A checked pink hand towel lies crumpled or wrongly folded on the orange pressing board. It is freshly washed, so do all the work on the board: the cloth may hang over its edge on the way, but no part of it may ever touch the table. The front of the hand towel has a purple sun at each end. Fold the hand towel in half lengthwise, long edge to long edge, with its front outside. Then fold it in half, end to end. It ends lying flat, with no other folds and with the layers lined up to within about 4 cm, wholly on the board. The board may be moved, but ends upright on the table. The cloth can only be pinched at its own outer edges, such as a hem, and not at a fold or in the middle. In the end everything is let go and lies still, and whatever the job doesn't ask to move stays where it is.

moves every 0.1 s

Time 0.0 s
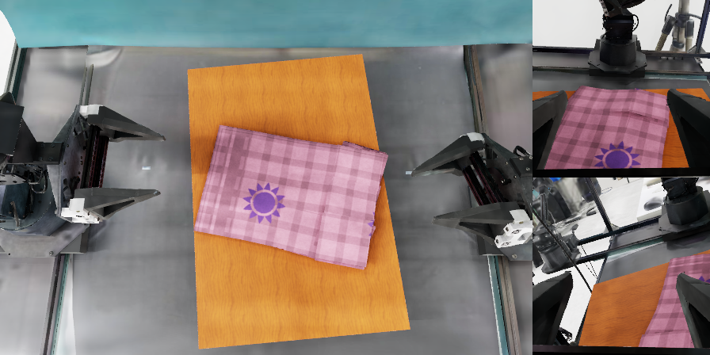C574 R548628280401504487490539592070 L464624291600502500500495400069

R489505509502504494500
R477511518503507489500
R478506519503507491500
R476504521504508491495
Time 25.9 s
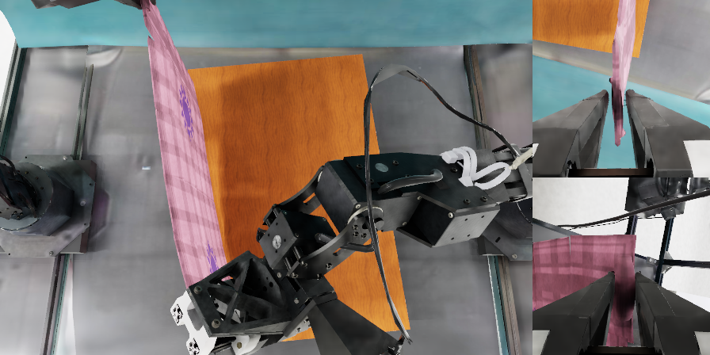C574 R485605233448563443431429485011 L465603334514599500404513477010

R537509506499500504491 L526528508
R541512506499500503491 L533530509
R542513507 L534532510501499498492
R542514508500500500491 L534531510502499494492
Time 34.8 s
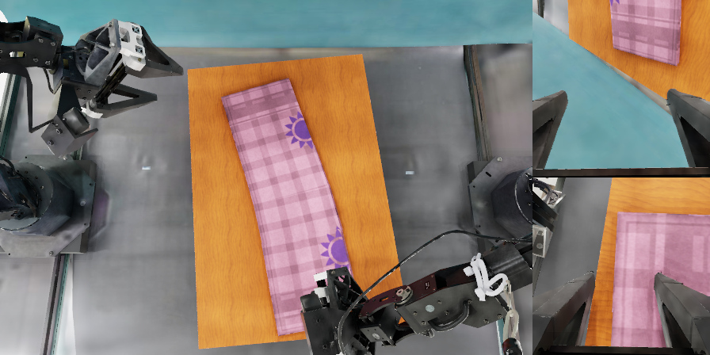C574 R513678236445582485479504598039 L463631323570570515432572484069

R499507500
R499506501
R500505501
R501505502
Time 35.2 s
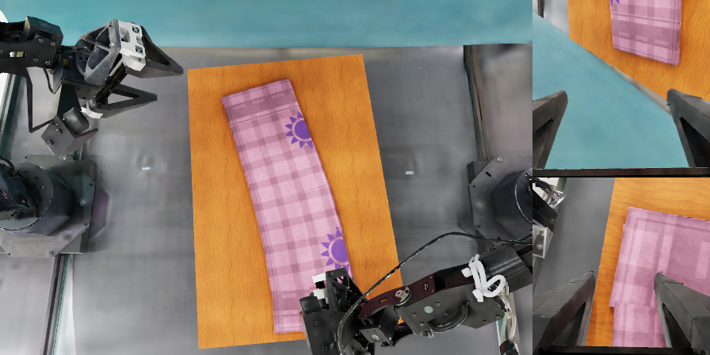C574 R513678236445582485477503597039 L463631323570570515432572484069

R501505502
R500505502
R501504501
R501504501
R501504501
R501504501
R501504501
R501504502
R501504501
R501502501
R501498501
R501498501500501499461
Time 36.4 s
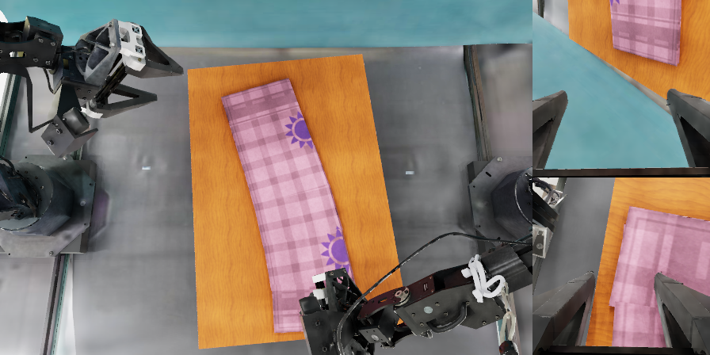C574 R513678236445582485478503597032 L463631323570570515432572484069

R501499501500501499461
R501499500500501499476
R500499502500501500489
R500500501500500500489
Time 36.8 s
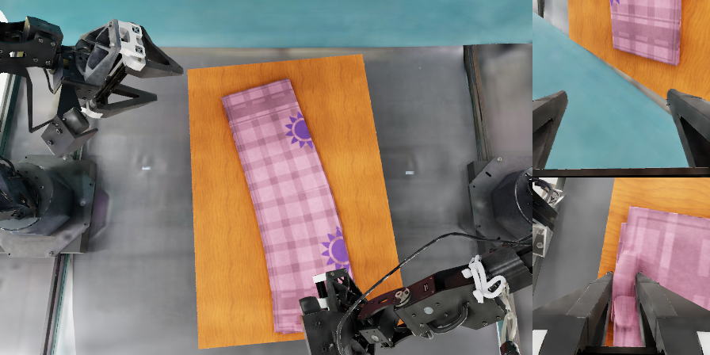C574 R513678236446583485478503598012 L463631323570570515432572484069

R500499501500500500489
R500489501494500498490
R500478502488500497490
R499468502483502497490
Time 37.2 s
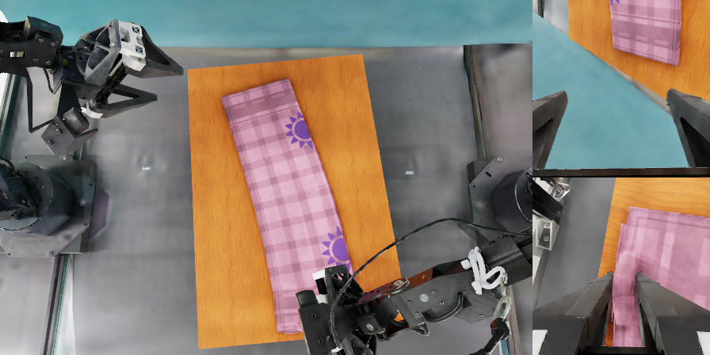C574 R514677236450584479477510597012 L463631323570570515432572484069

R497461502481503498490
R495467500486502500490
R495476499492502502490
R496483498496501503490
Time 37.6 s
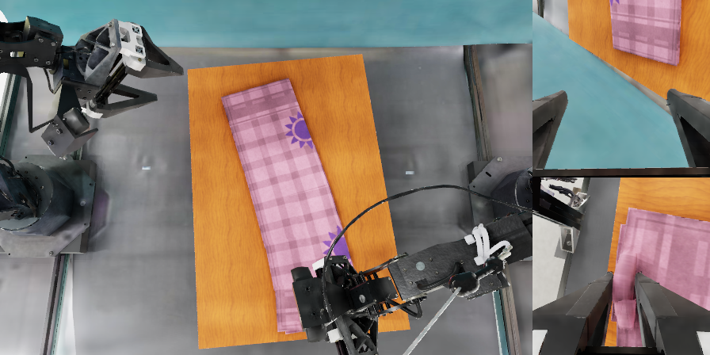C574 R514672237453583470481524595012 L463631323570570515432572484069

R496484498498500504490
R496485498498500504490
R496485498498499504490
R496488498499499503490
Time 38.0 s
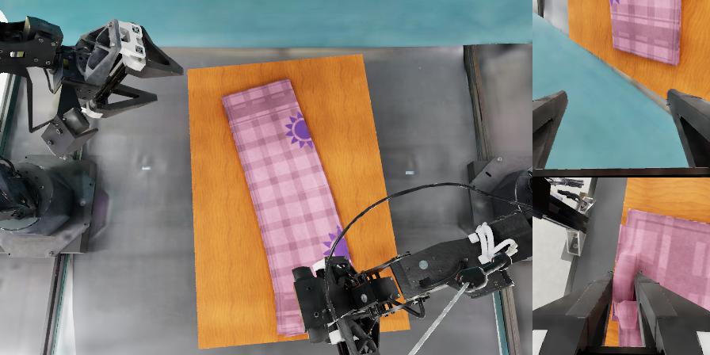C574 R514670236452582468480525595012 L463631323570570515432572484069

R497493500
R498497501
hold
hold
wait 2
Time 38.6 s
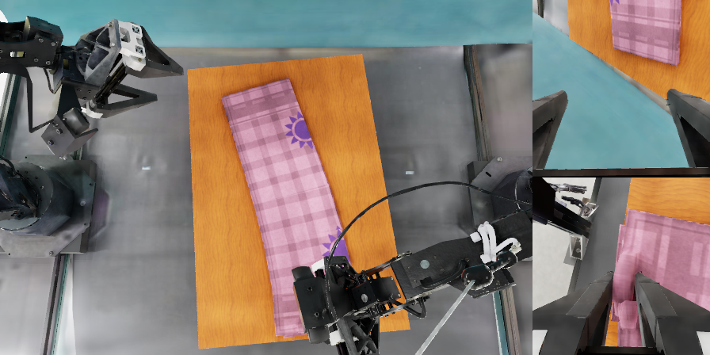C574 R513668236451581468479525595012 L463631323570570515432572484069

R499484500492501499490
R500467498485500497490
R500457499480501495490
R500454499478501495490
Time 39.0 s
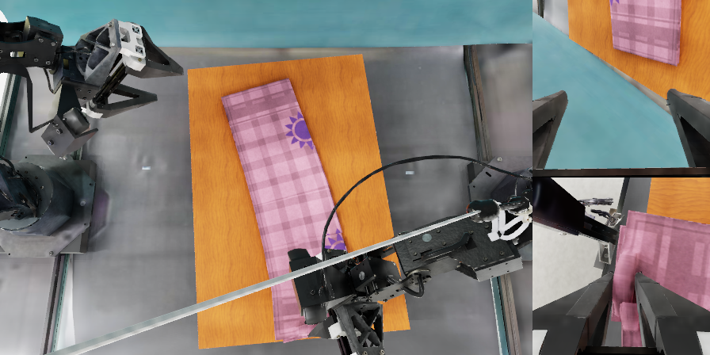C574 R513658236454576455481541589012 L463631323570570515432572484069

R501455497477500494490
R502454495477500494490
R502454495477500494490
R502454495478499495490
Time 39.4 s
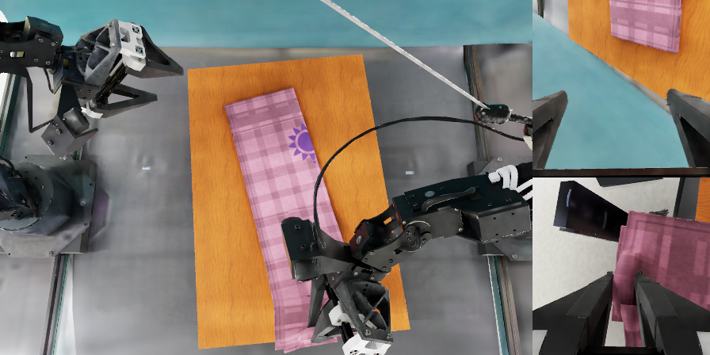C574 R512642235458565436486565575012 L463631323570570515432572484069

R502453495478499495490
R501453496478499495490
R501452496477499495490
R502451496477499495490
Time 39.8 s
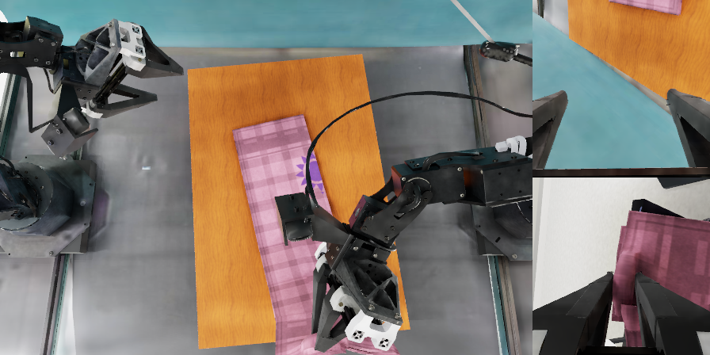C574 R512626234461549422491583556012 L463631323570570515432572484069

R502468497485499497490
R502485496492499499490
R501496496497499499490
R502498497
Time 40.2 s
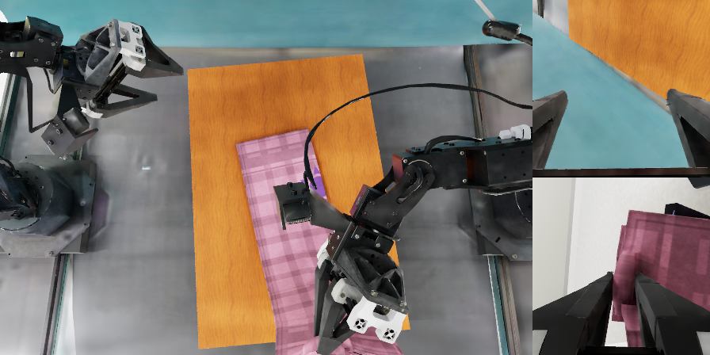C574 R512620234461542418493587548012 L463631323570570515432572484069

R501499497
R501499497
R501500497
hold
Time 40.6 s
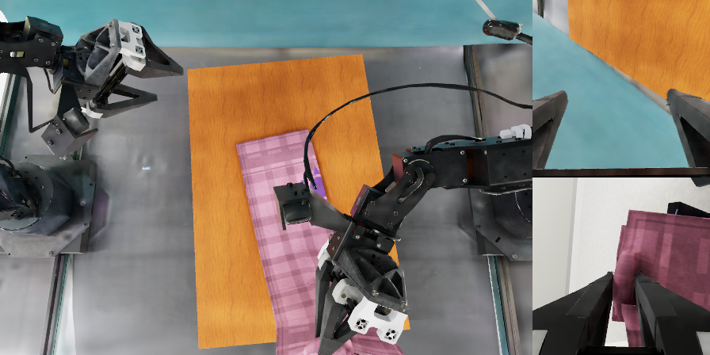C574 R512620233462542417493588547012 L463631323570570515432572484069

hold
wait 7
R497507513497500499490
R494514526494500499490
R491521538493501497490
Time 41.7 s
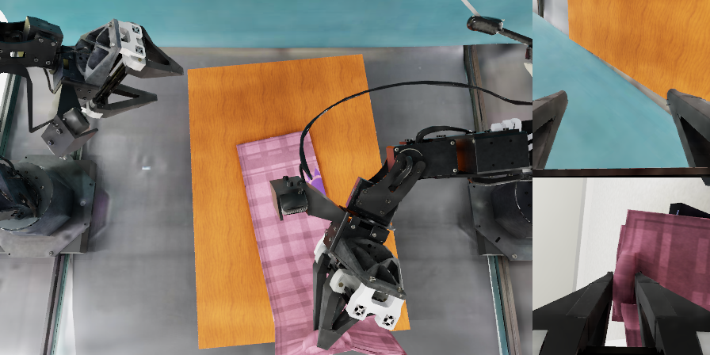C574 R511621237463537415491590543012 L463631323570570515432572484069

R492519530495502497490
R495517527496501497490
R495520529496500497490
R494523537495500497490
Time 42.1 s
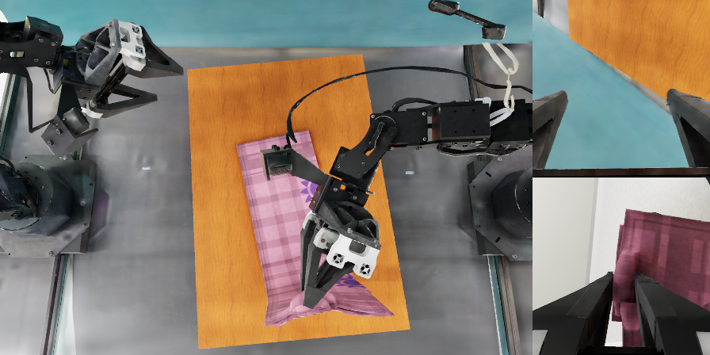C574 R509625247463533413493592538012 L463631323570570515432572484069

R495518529496501497490
R496515529497501497490
R495516530498500498490
R493518538498500498490
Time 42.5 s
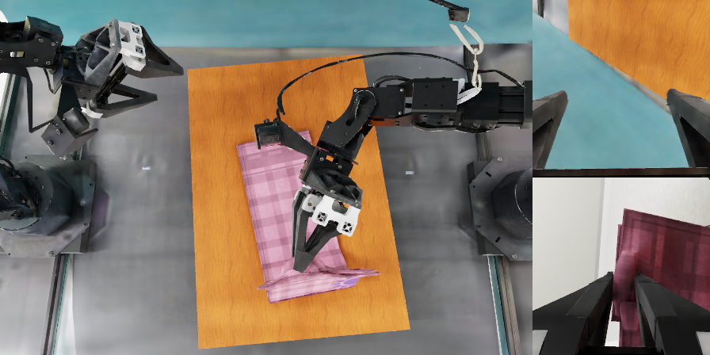C574 R506631257463531412495593535012 L463631323570570515432572484069

R494511529
R494510530
R494510532
R493514539
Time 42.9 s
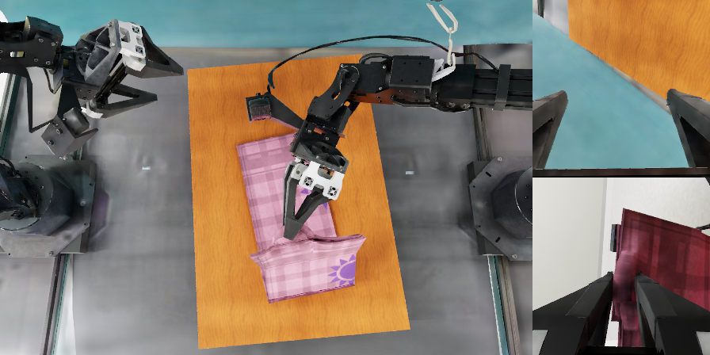C574 R504634268463530412496594534012 L463631323570570515432572484069

R494510531
R495510530501501500490
R494513532502500501490
R493515537503499501490
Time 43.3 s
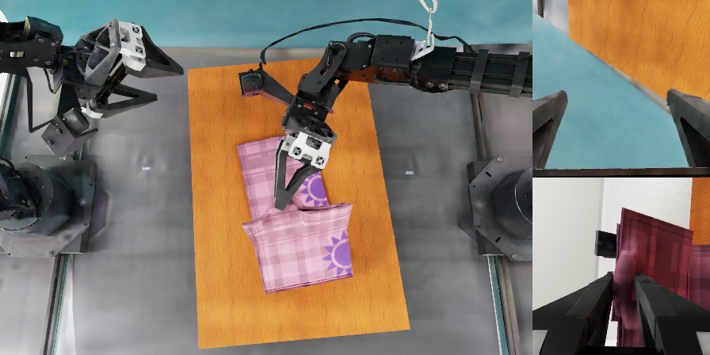C574 R501638278463531412495594535012 L463631323570570515432572484069

R496511530
R497512530504500501490
R495515531505500501490
R494518536506500501490
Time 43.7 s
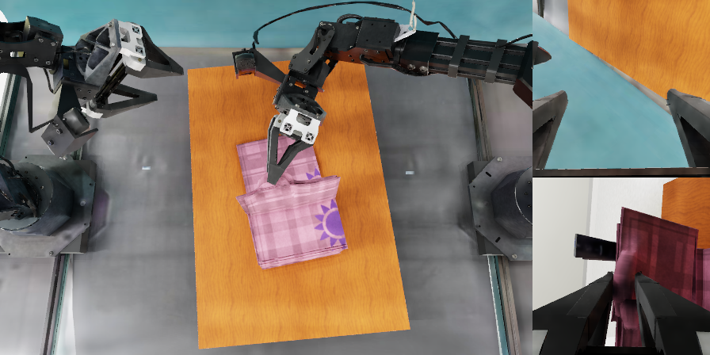C574 R498643288463535414494592539012 L463631323570570515432572484069

R497512528504501501490
R497514528505500501490
R496517529507500502490
R495521533508500502490
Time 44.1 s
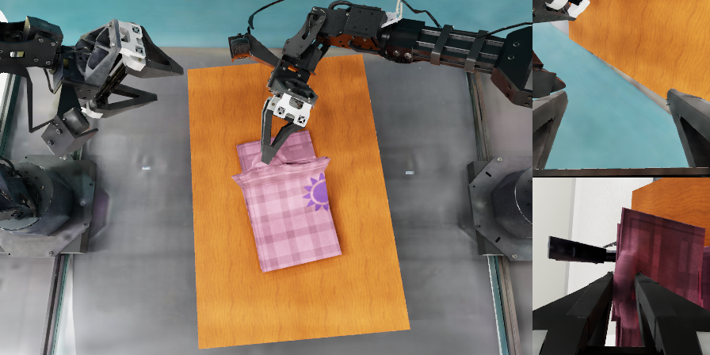C574 R496649298462540416492589546012 L463631323570570515432572484069

R495523536509500502490
R495524536510500502490
R496523531509500502490
R496525529508500502490
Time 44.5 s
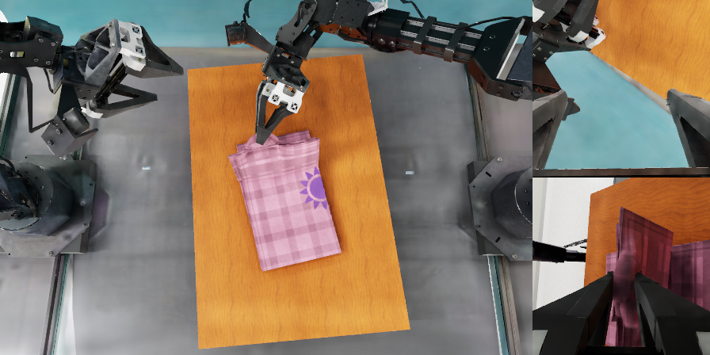C574 R493657309461547421489583555012 L463631323570570515432572484069

R496528529509501502490
R498521523507501501490
R499520522506501501490
R498523522505500501490
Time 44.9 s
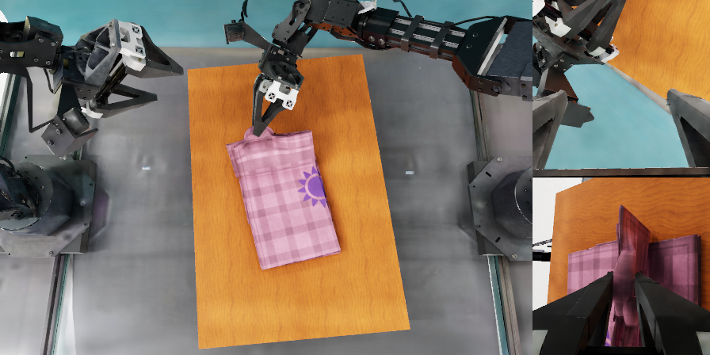C574 R491666316460552424488579561012 L463631323570570515432572484069

R499521517504500501490
R502516512
R503507506501501500521
R503502503501501500521
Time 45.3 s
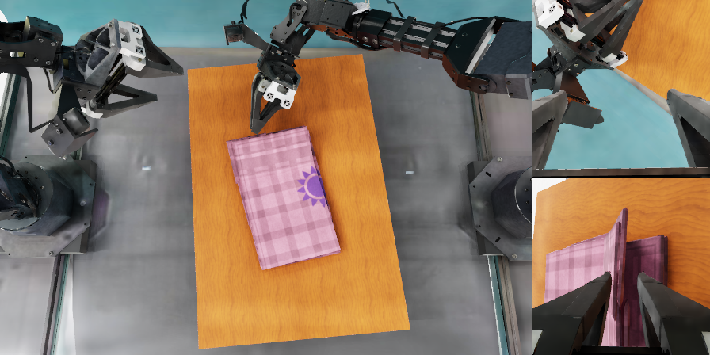C574 R491670319460554426487577563023 L463631323570570515432572484069

R503501503500501500515
R503500502
R504500501
R504500501
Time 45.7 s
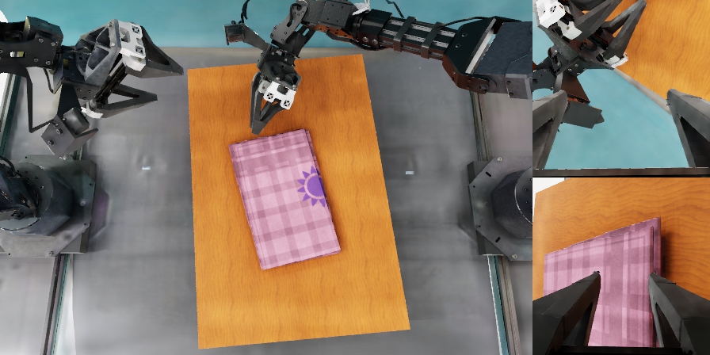C574 R491671319460554426487577563031 L463631323570570515432572484069

R504500502
R508479505
R512458508
R521445507
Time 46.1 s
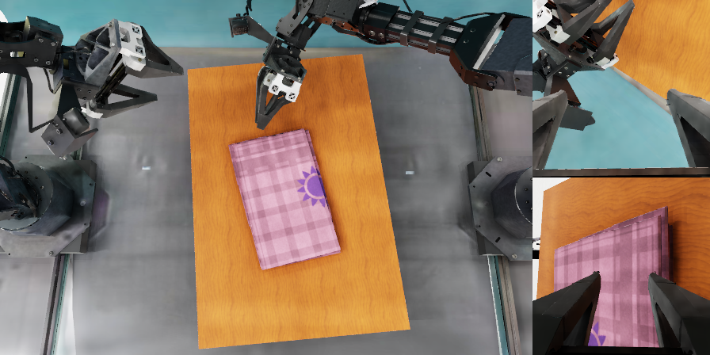C574 R494665321460553425489578562031 L463631323570570515432572484069

R526444503502499502500
R532456497502499501511
R535467494501500500511
R534475492501500500506
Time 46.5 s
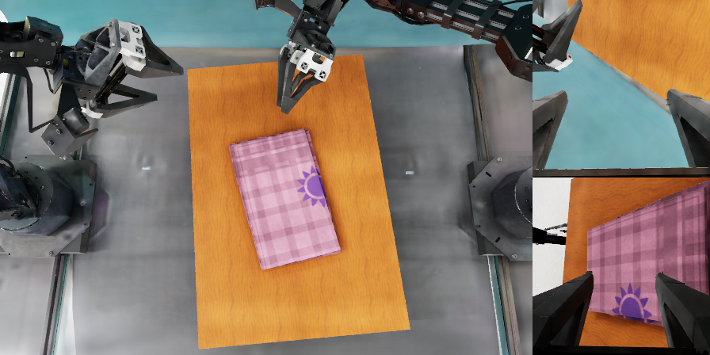C574 R504651321460554426488577562041 L463631323570570515432572484069

R535479492501500501508
R538483491501499501508
R540484492
R527489493
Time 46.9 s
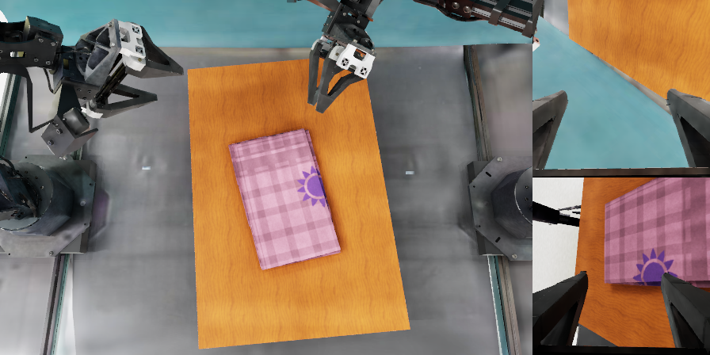C574 R517646319459554426487577563049 L463631323570570515432572484069

R527490493500500500507
R532490492500500499507
R539487492
R527490494
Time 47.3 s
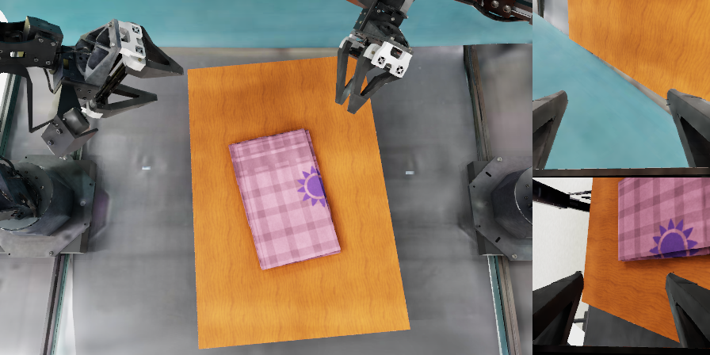C574 R528641317459554426488577563055 L463631323570570515432572484069

R527491493500499500508
R532492492500499500508
R536490492
R528493495
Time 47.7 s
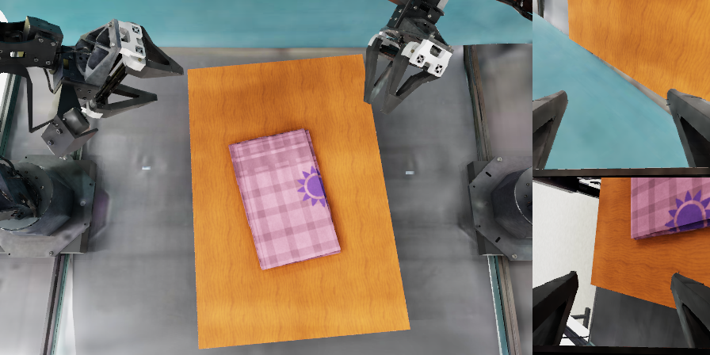C574 R538638315458554427487576563062 L463631323570570515432572484069

R523495495499500499508
R520496495499499499508
R519496496
R516497496
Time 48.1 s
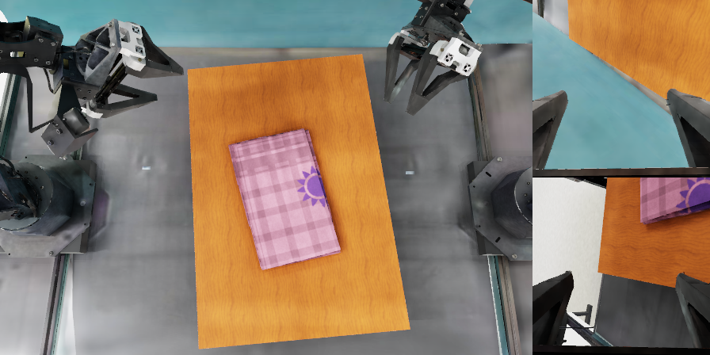C574 R545635314458554426487576563069 L463631323570570515432572484069

R513498496
R511499497
R509500498
R509500499
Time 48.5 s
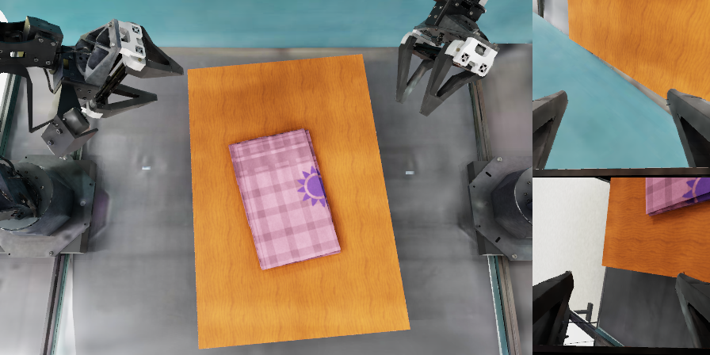C574 R549634313458554426487576563069 L463631323570570515432572484069

R509500498
R508500498
R505502499
R503502500
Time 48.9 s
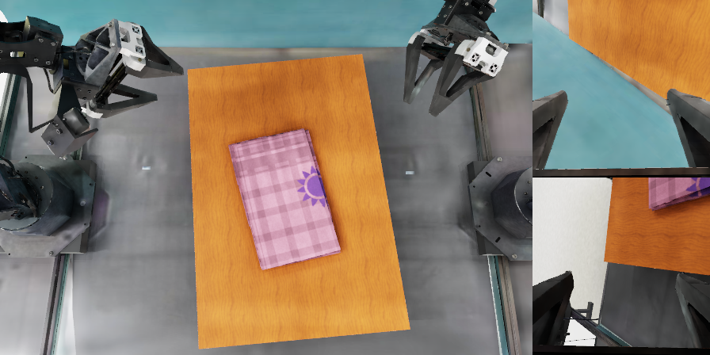C574 R551633313458554427487576563069 L463631323570570515432572484069

R501503500
R501503500
R501503500
R500503500
R500502500
R500502500
R500502500
R499502501
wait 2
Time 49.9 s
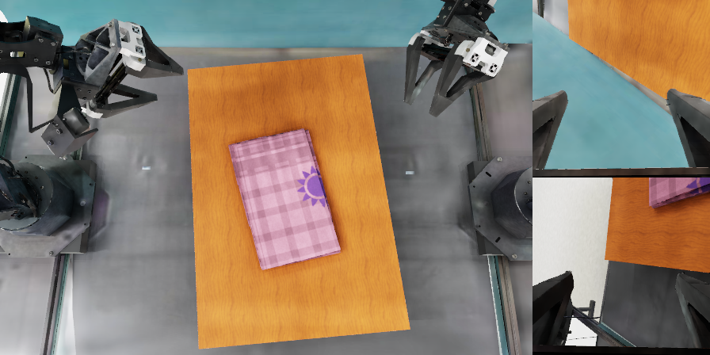C574 R552634313459553426487577563069 L463631323570570515432572484069

hold
hold
hold
hold
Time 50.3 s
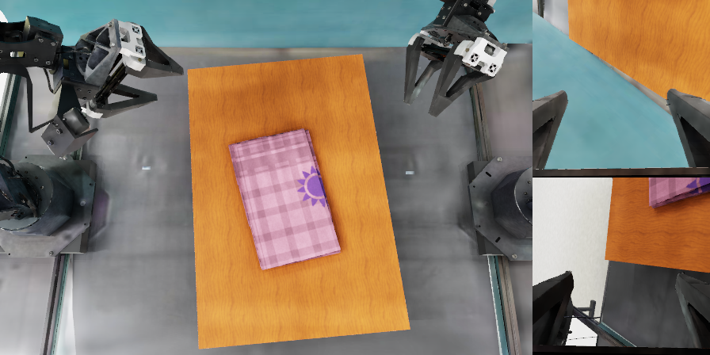C574 R552634313459553426487577562069 L463631323570570515432572484069

hold
hold
hold
hold
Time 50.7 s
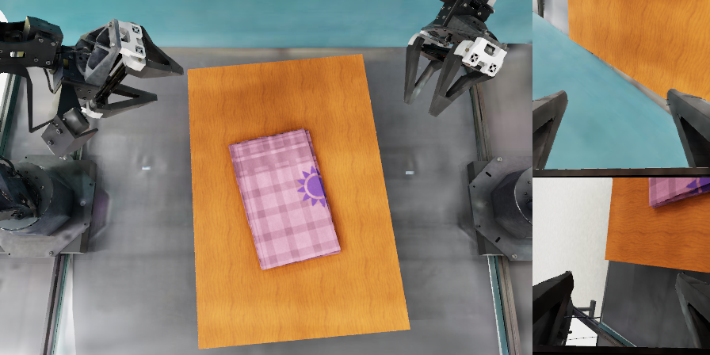C574 R552634313459553426487577562069 L463631323570570515432572484069

hold
hold
hold
hold
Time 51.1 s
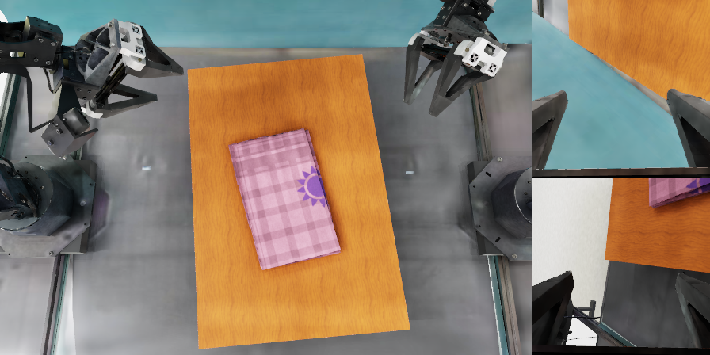C574 R552634313459553426487577562069 L463631323570570515432572484069

done
